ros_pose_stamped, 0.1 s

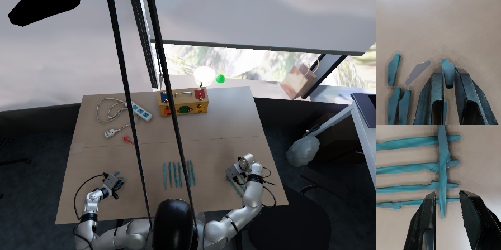R 303 -284 63, -2 3 -100, 86 51 -1, 23. L 197 323 30, 60 -39 -70, -53 -84 1, 11. Camera 42 -28 1021, 47 3 -88, 9 -100 1
right_pose: {position: {x: 0.3029, y: -0.2838, z: 0.0633}, orientation: {x: -0.496, y: -0.868, z: -0.006, w: 0.016}}
right_gripper: {position: 0.0234}
left_pose: {position: {x: 0.1974, y: 0.3234, z: 0.0299}, orientation: {x: 0.886, y: -0.254, z: 0.370, w: 0.114}}
left_gripper: {position: 0.0106}

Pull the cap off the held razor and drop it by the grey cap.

right_pose: {position: {x: 0.3030, y: -0.2911, z: 0.0644}, orientation: {x: -0.483, y: -0.875, z: 0.008, w: 0.006}}
right_gripper: {position: 0.0241}
left_pose: {position: {x: 0.1972, y: 0.3233, z: 0.0300}, orientation: {x: 0.886, y: -0.254, z: 0.369, w: 0.113}}
left_gripper: {position: 0.0000}
